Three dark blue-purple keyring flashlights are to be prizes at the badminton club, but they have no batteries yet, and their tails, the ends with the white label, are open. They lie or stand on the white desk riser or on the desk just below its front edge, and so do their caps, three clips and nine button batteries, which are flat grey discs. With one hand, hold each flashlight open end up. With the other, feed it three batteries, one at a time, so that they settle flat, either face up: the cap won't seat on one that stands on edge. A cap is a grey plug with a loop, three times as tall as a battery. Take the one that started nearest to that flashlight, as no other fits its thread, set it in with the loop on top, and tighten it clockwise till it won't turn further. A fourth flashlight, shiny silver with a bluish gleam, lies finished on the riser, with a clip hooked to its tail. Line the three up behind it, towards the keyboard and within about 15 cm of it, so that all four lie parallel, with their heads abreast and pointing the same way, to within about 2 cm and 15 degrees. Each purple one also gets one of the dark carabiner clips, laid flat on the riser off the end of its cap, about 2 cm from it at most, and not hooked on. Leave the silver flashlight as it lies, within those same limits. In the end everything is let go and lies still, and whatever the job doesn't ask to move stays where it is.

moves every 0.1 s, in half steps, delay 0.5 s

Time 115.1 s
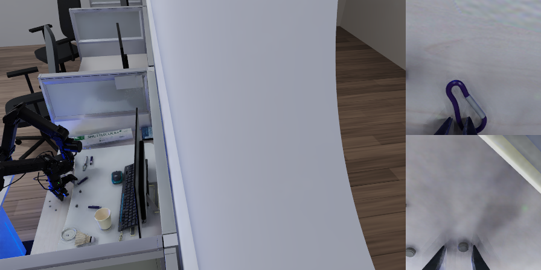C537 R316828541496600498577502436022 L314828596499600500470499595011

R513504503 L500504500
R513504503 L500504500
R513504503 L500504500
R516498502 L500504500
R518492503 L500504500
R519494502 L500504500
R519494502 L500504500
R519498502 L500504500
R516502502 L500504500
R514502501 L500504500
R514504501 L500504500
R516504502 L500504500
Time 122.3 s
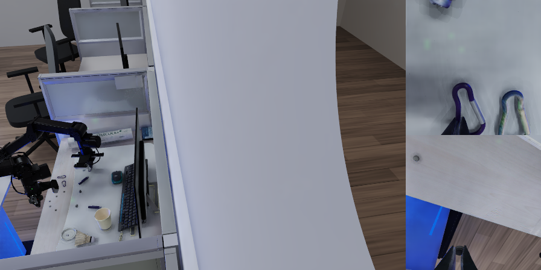C537 R313795501497600499551501414007 L348814588506600498400506502003

L499496502
L499496502
hold
hold
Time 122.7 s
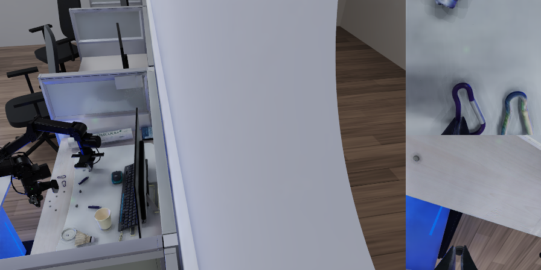C537 R313795501497600499551501414007 L349814587507600498400507501003

hold
hold
hold
L500498500500500500514
L500498500500500500509
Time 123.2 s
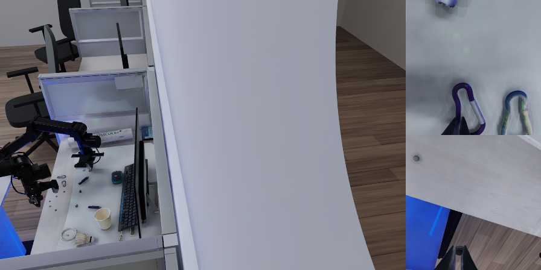C537 R313795501497600499551501414007 L349814588507600499400507501003

hold
hold
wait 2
L500486500
L498472499
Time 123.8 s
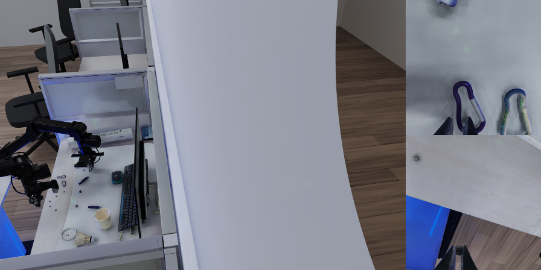C537 R313795501497600499551501414007 L349813588507600499400507501011

L494466485501512498511
L486472472504524498511
L485476448504534498506
L486476436505538496500
L490488457504526498500
L491494466504522498500
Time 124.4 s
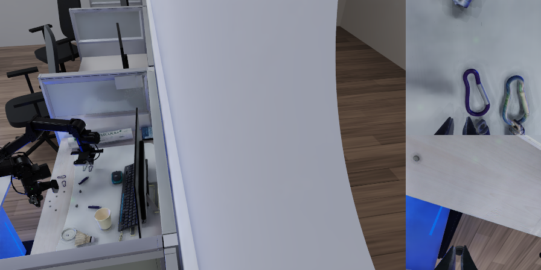C537 R313795501497600499551501414007 L349807587510600498400510502016

L493492467504520498500
L494492462504522498500
L493498470503516500500
L495512481503512502500
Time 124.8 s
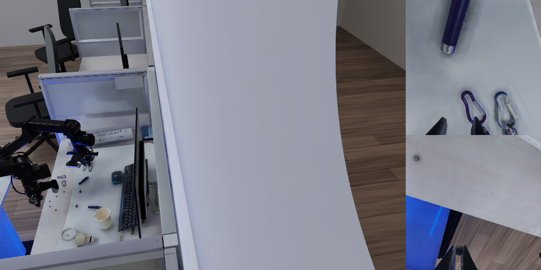C537 R313795501497600499551501414007 L346803576511599499403511522022

L498516483503512502500
L496518482503512502500
L496516479503512502500
L498514486502508501500
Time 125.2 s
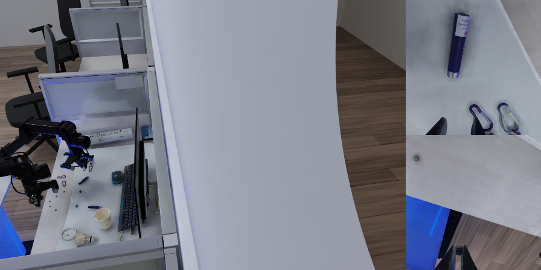C537 R313795501497600499551501414007 L345800570513599499407513533022

L500516490502508501500
L502520491503508502500
L503518490503510502500
L500518490502508504500
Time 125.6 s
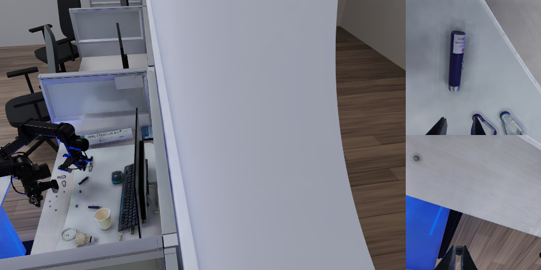C537 R313795501497600499551501414007 L344801567513599500409512539022

L498516496502506504500
L498512499
L500510497
L500510497
